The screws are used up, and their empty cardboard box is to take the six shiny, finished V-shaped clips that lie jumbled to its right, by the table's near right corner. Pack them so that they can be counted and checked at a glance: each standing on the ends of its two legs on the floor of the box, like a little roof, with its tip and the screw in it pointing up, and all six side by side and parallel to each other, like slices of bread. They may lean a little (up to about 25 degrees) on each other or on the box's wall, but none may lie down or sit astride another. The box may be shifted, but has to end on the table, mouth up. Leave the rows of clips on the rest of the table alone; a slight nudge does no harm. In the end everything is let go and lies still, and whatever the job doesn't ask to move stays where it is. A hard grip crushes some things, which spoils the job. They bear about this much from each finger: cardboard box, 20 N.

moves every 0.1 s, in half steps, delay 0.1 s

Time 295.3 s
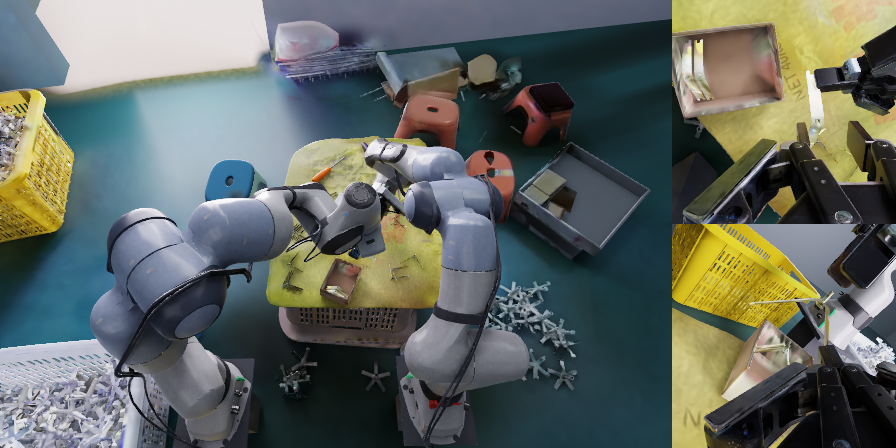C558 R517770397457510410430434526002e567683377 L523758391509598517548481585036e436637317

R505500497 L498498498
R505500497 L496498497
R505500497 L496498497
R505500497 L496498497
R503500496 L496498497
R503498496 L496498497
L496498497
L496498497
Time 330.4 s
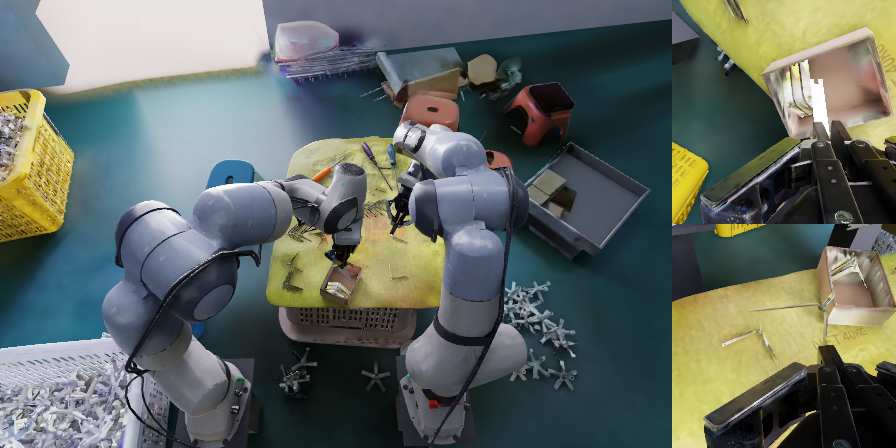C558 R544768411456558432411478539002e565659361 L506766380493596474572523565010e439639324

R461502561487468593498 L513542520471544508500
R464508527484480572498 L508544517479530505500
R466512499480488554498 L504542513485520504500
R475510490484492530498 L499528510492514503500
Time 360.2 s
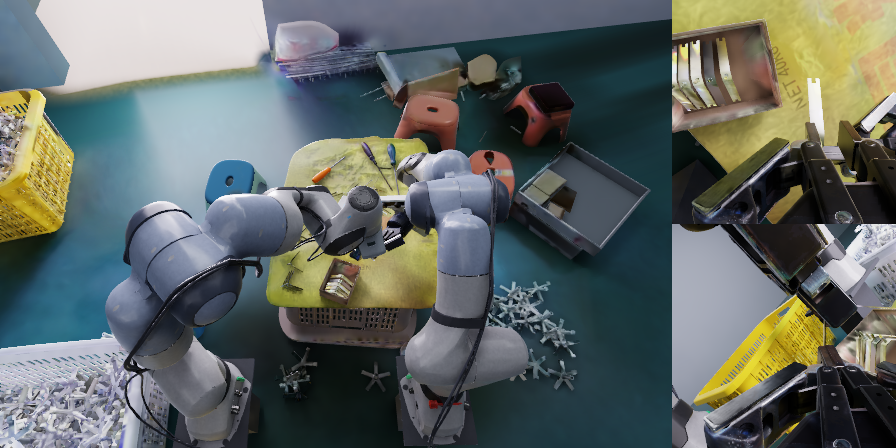C558 R529769390436498423442566547002e567677375 L524766393507598516551482584022e441639322

L498498498
L498498498
L498498498
L498498498
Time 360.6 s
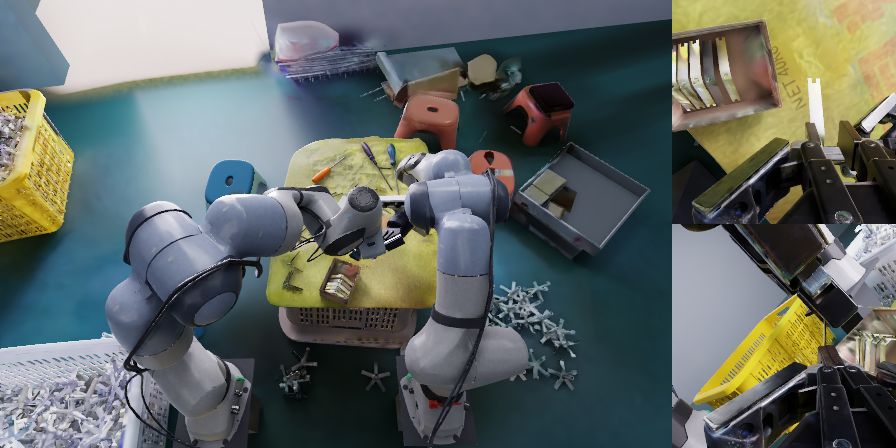C558 R529769390436499423442566548002e567677375 L524766393508598517550482584022e441639322

L498496498500500500485
L498496498500500500485
L498496498500500500486
R496498497 L500494502
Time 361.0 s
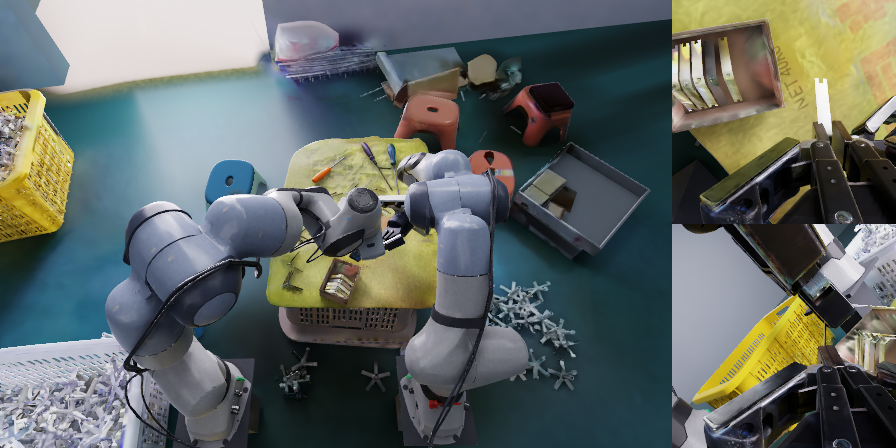C558 R529769390436499423442566548002e567677375 L523767393508598516550482584011e440639322

R496498497 L500494502
R496498497 L500494502
R496498497 L500494502
R496498497 L500494502
R496498497 L500496502
R496500497 L502496502
R496500497498502500517
R496500497498502500517
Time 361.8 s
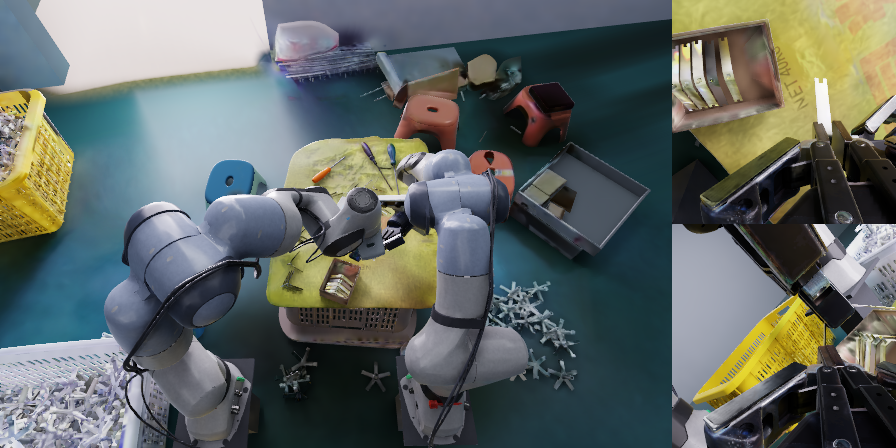C558 R529769390436499423442566548002e567677374 L523766393508598517550482584011e440639321

R498502498498502500517
R501502504500502498505
R505502511 L497508492
R506502513 L497510492
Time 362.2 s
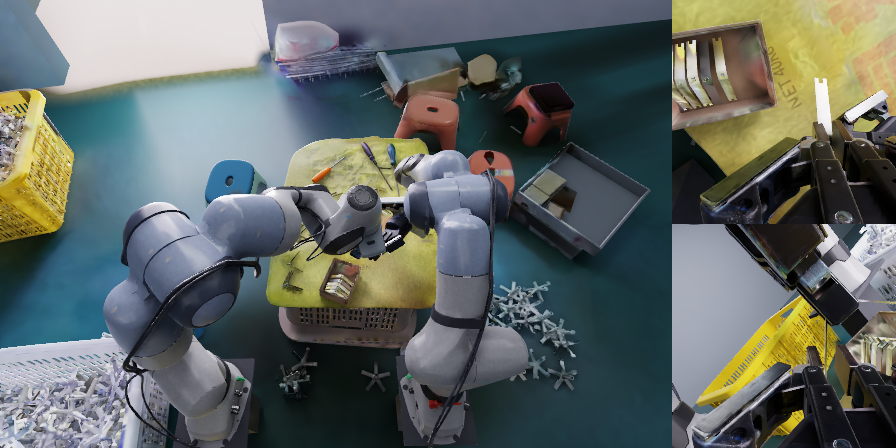C558 R528769388436497423441566546019e566677374 L524765394509598518550481584011e440639321

R506502513 L497510492
R507504511 L497510492
R505504509 L497510492
R501504508 L499508494
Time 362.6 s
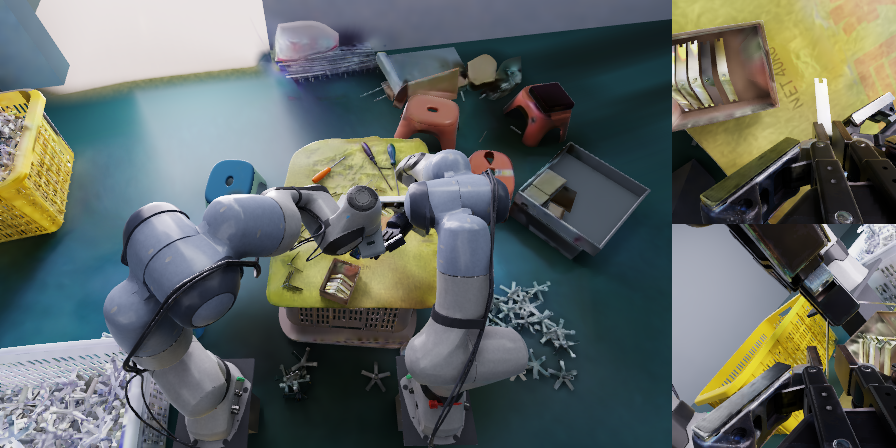C558 R529768389436498423442566547019e566676374 L523765394508598517550481584011e440639321

R499504506 L501504494
R511502520 L490506484495506503500
R523502536 L478508473493510505490
R549494566498500500512 L450512465482532512490
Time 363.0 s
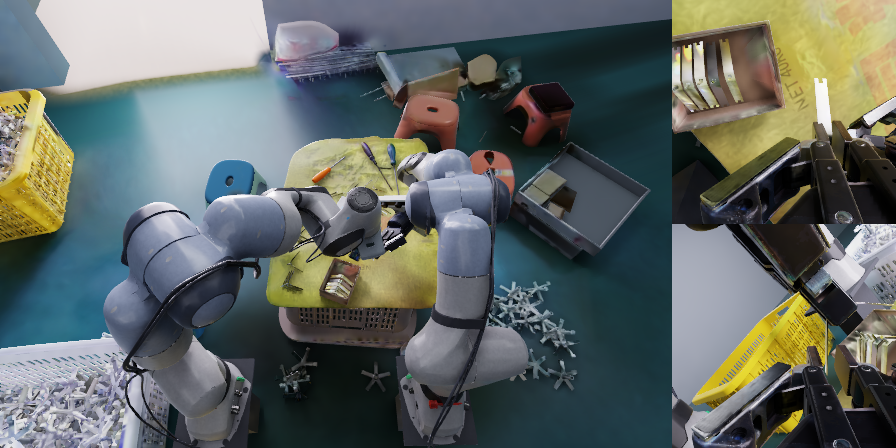C558 R530769390435499424442566548019e567676374 L522766392507598516551483584011e440639321

R573488587496500499512 L428512464473550516490
R584484595494498501524 L420510466466558515490
R586486593494496501513 L421510475464558513490
R572494575493492503519 L448516483473540504490
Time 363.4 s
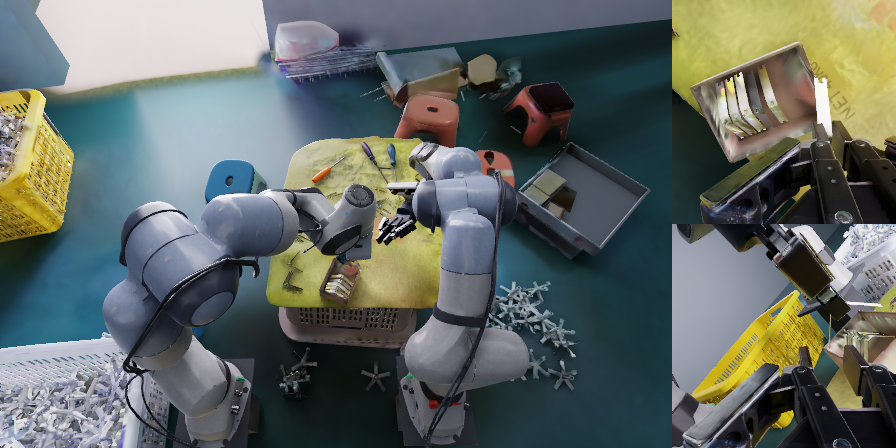C558 R538765402433501426445565551037e572680376 L513771387498600503571499571011e439639322

R555500556493490503507 L477524489484524500490
R532506533494490501506 L499518492490510497490
R514510514494490501500 L507516491493504495490
R504510503494492501500 L509512495493502495490
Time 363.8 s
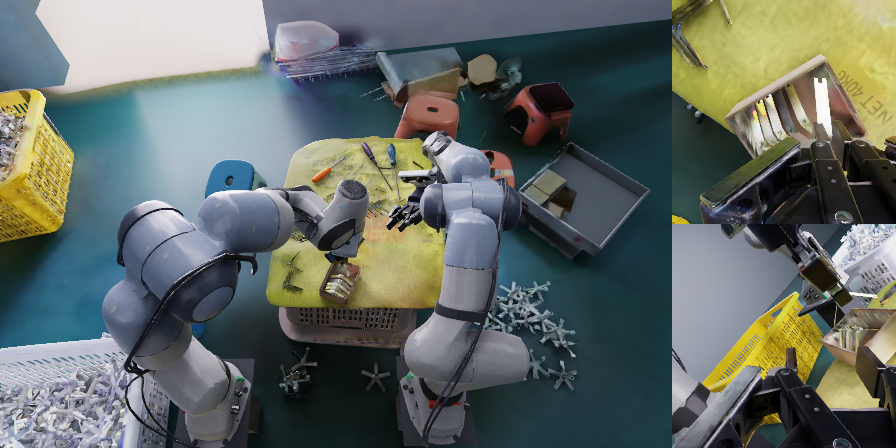C558 R546763411433501426445565551050e577687379 L507773386495600496579506560011e438639323

R503506496494492501500 L508508499495502495490
R501504496494492501500 L508506501495500493490
R501502496494492501500 L508504501495500493490
R501506496496494501500 L508504503497500495490
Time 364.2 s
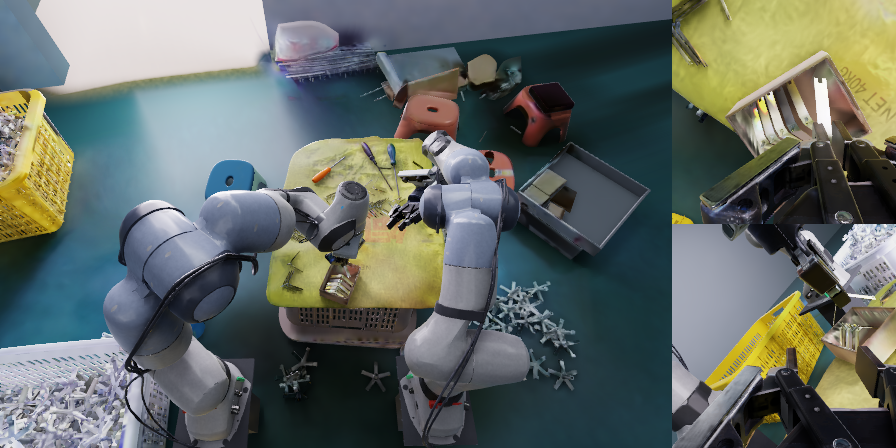C558 R546764411433500425444566550050e578689379 L507773385495600495580507560011e439639323

R503508496498494502500 L505504505
R503506496 L508502503
L508502503
L508500503
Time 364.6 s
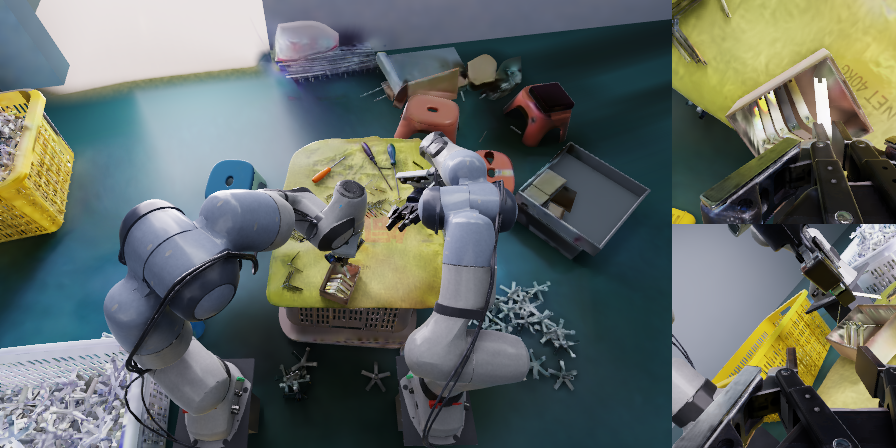C558 R546765411436498424442566547050e577691380 L507774385496600494580507560011e439639323

R502496500 L505500505
R500496500 L503500505
hold
hold
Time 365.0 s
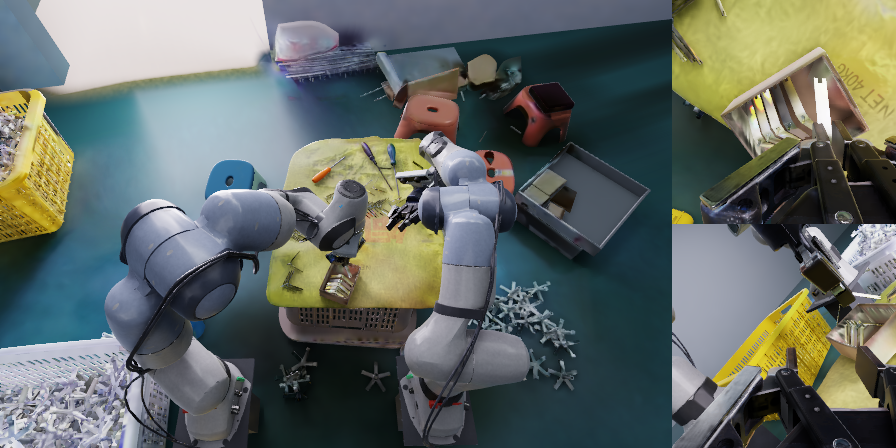C558 R547765411436499423442566547050e577692380 L508774385497600494580506559011e439639324

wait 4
L498500502489498492490
L497500504480498487490
L495506505481498489490
L493510505488500496490
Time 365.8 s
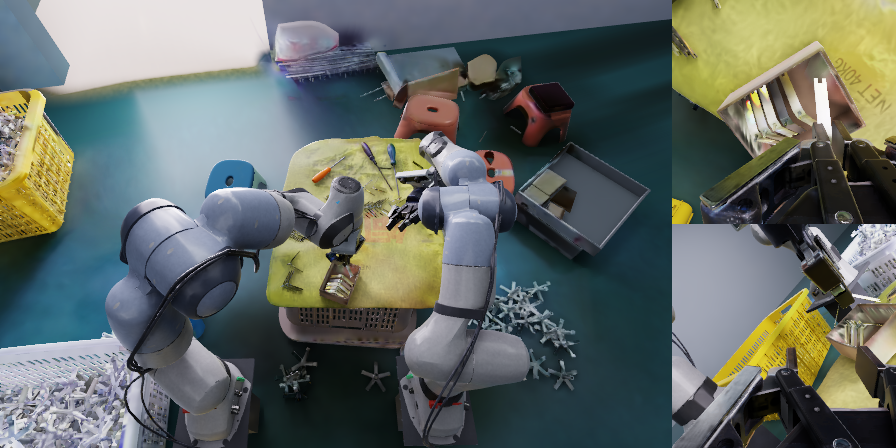C558 R547765411436499423442566547050e577692380 L508774386502599489580505560011e439640325

L498518498492500499490
L506522489
L506526489
L505530493
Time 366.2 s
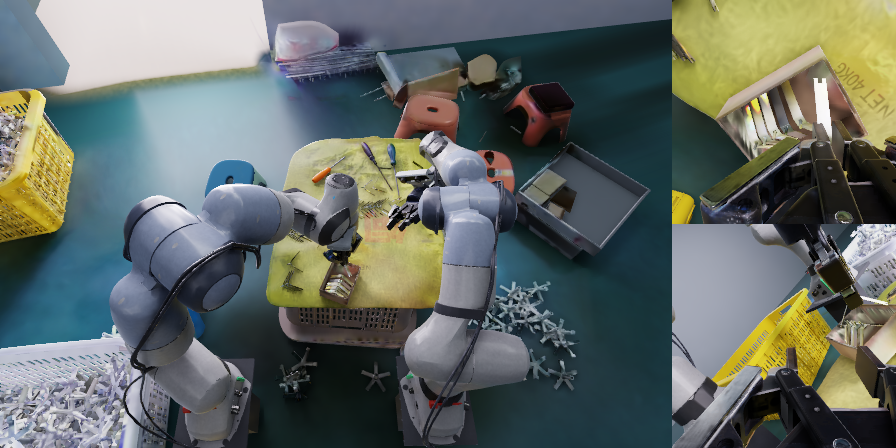C558 R547764411436499423442566547050e578692380 L507777387503599486580506560011e440641327

L505530497500496502490
L504530499500492502490
L504528499502464502490
L504524501501438504490
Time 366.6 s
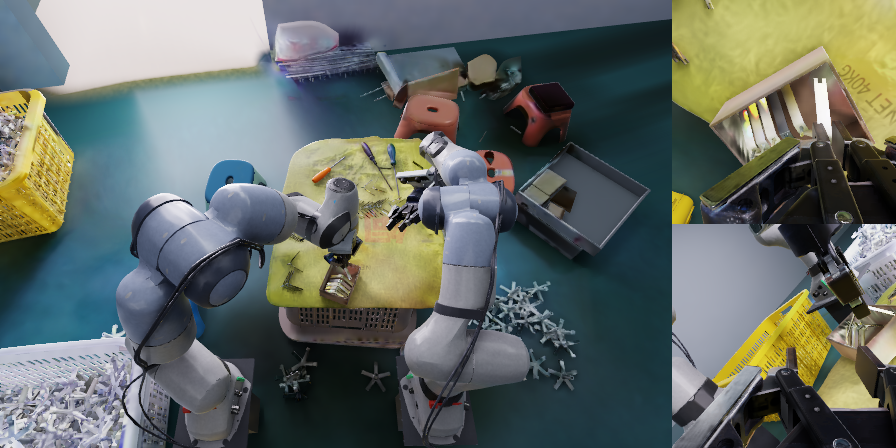C558 R547764411436498423442566547050e578691380 L508781387503599486578507562011e442642329

L504522499501422506490
L499520496501418508490
L495518491501436506490
L493516489501454504490
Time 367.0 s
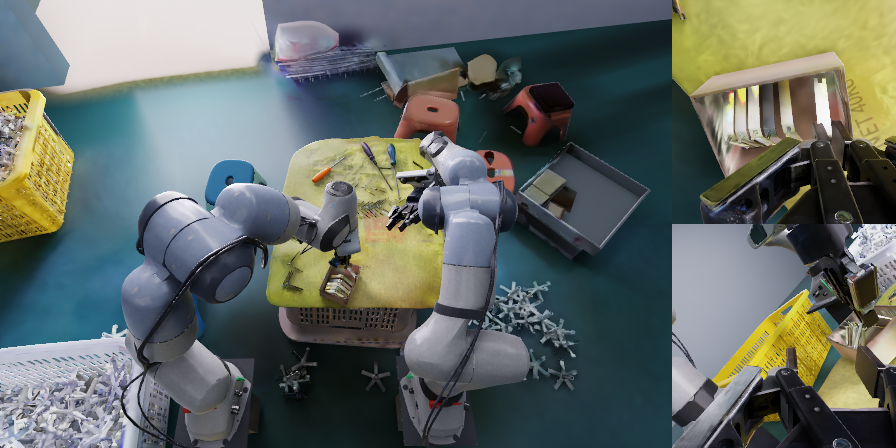C558 R547764411436498423442566547050e578691380 L509784388506599487552508585011e443643331

L493514489501472504490
L493512489502484502490
L493512489502490502490
L494514487502494502490
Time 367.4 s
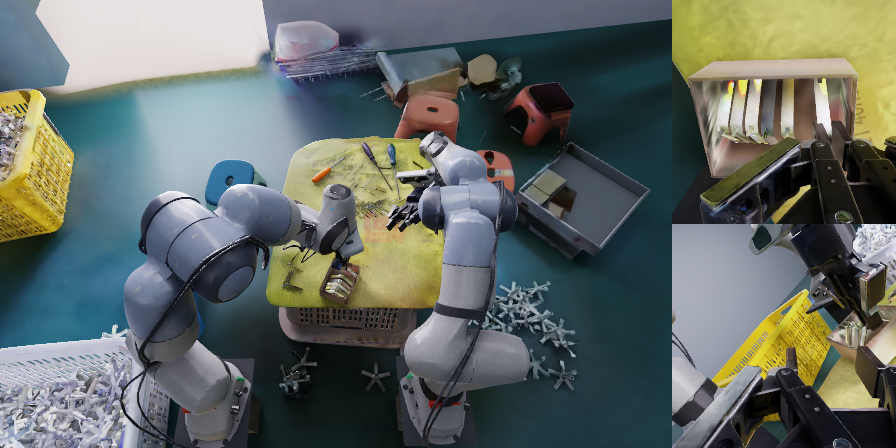C558 R547764411436498423442566548050e578691380 L508787388506599488540508591011e444644332

L492512487
L492510487
L494506487
L496504487
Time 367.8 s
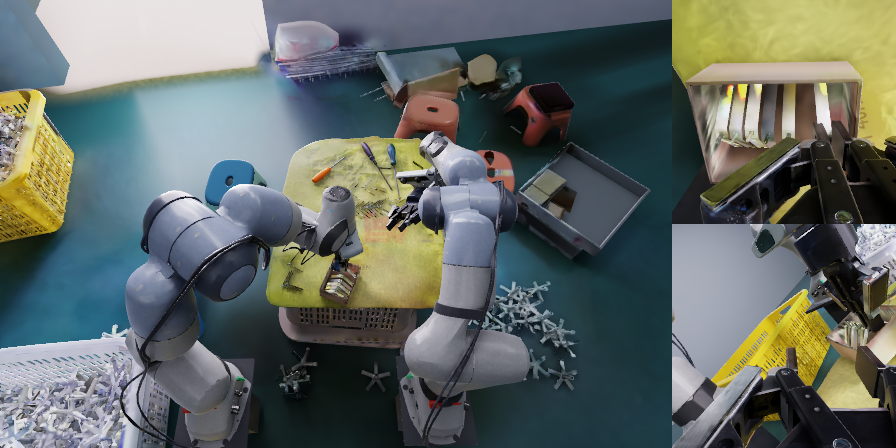C558 R546764411436499423442566548050e578691380 L508788388506599488539508592011e444644332

L495502489
L495502489
L495500489
L497498492
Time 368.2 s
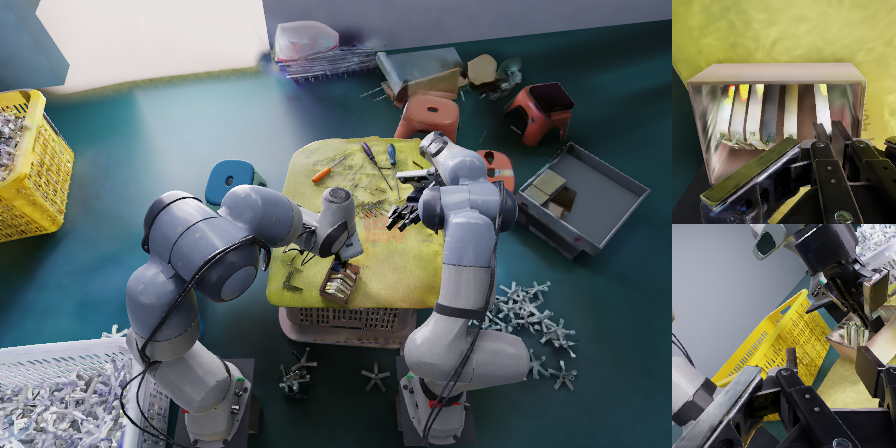C558 R546764411436499423442566548050e578691380 L508789387506599489538508592011e445644332

L497496493
L498494498
L498494500
L498492500
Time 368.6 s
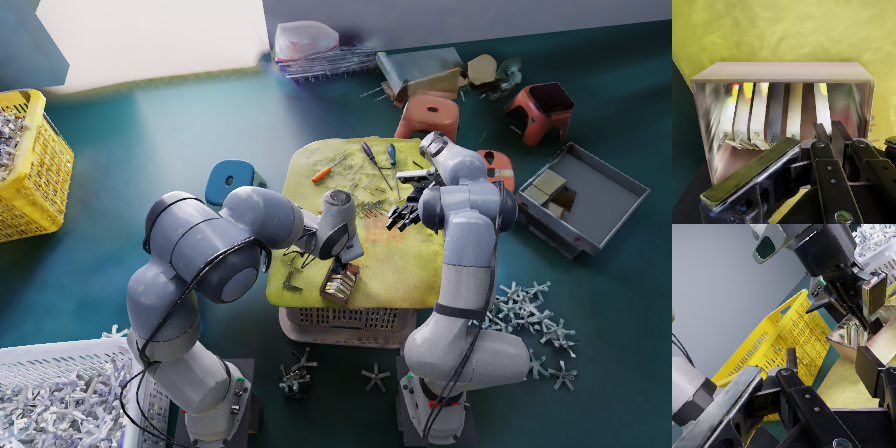C558 R546764411436499423442566548050e578691380 L508789387505599489538508592011e445644332

L498492500
L498494500
L498494498
L496496497
L496498497
hold
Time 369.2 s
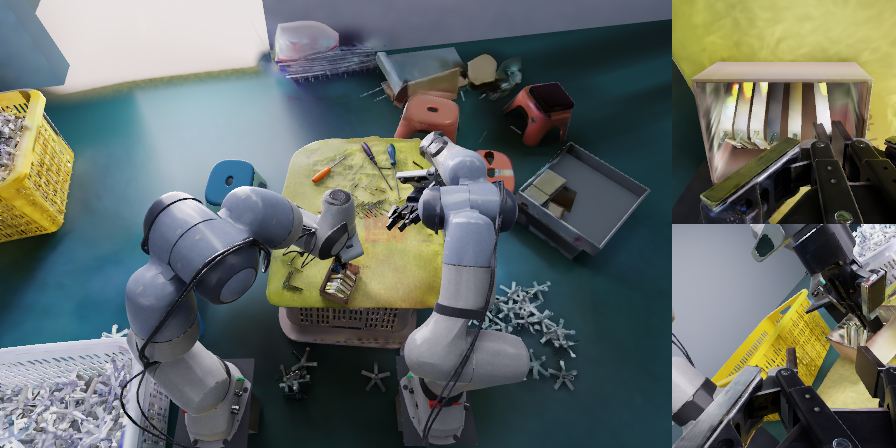C558 R546764411436499423442566548050e578691380 L508789387506599489538508592011e445644331

hold
hold
hold
hold
L500500500500500500514
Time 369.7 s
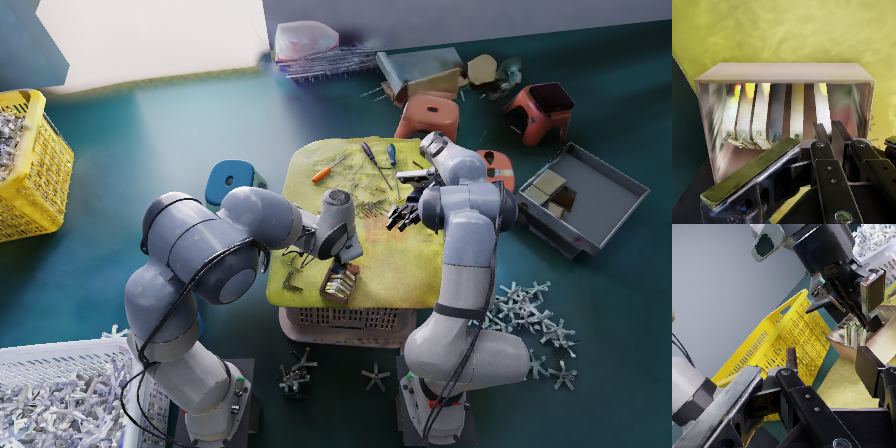C558 R546764411436499423442566548050e578691380 L507788386506599489538508592011e444644331

hold
hold
L500500500500500500493
L500500500500500500489
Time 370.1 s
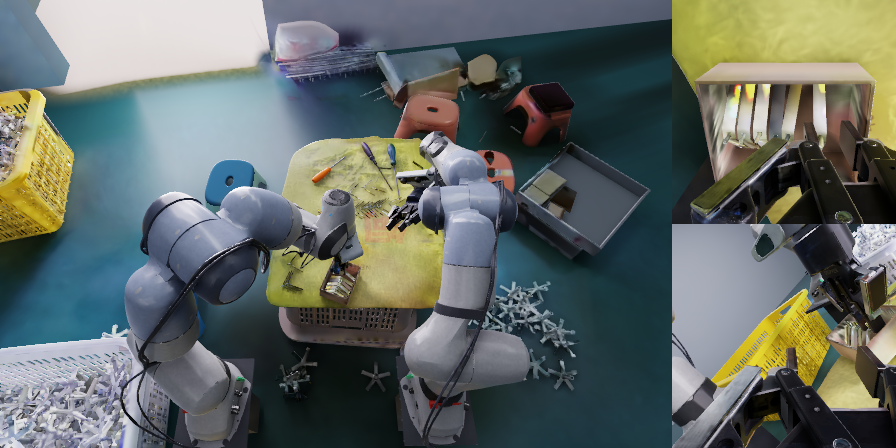C558 R546764411436499423442566548050e578691380 L507788386506599489538508592024e444644331

L500500500500500500489
hold
hold
hold
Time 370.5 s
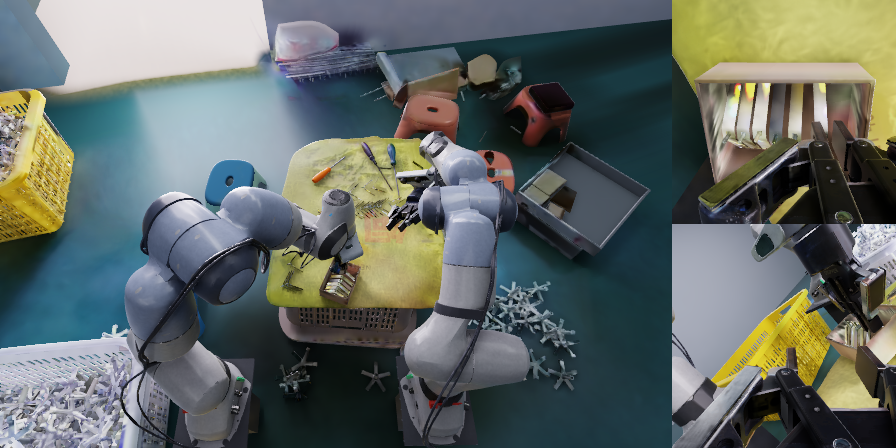C558 R546764411436499423442566548050e578691380 L507788386506599489538508592013e444644331

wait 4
L500496500
L500492500
L500486500
L500480500
L498466498
L497456495
L497430495
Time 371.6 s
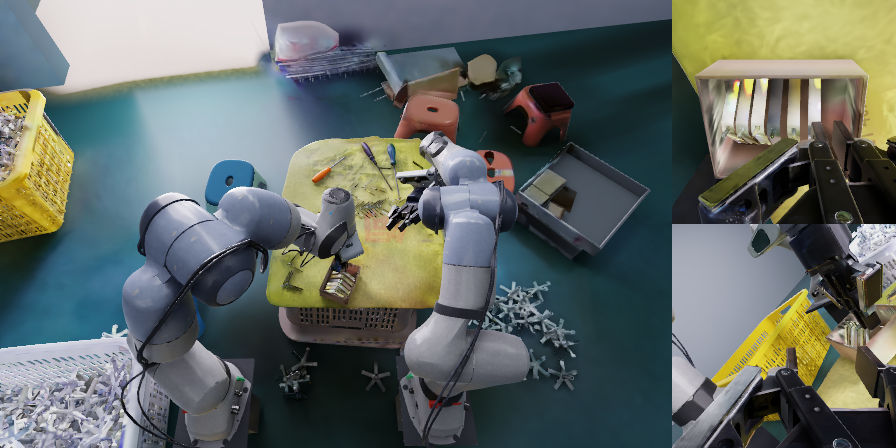C558 R546764411436499423442566548050e578691380 L508786387506599490538507592013e443643329

L497408495
L502388486503500505515
L509378479509500507515
L514410472515502510529
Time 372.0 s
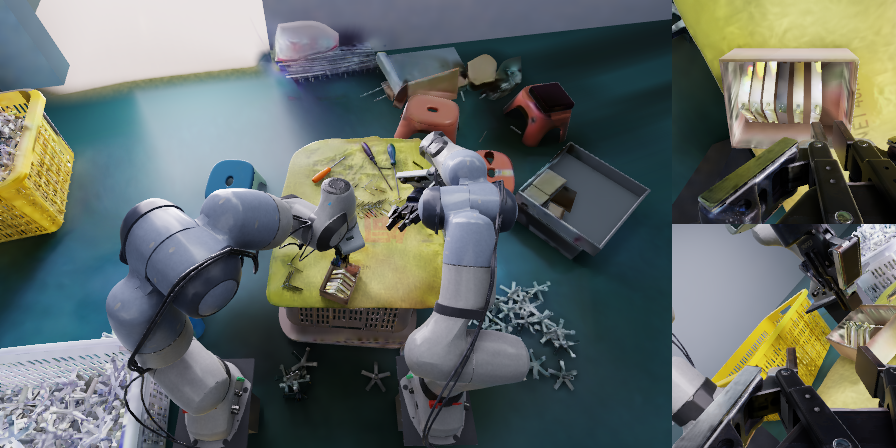C558 R546764411436499423442566548050e578691380 L509774386507599490537507593020e438639323

L517448468518502513516
L512484469516504514522
L510506473514504514509
L504510488511504510508
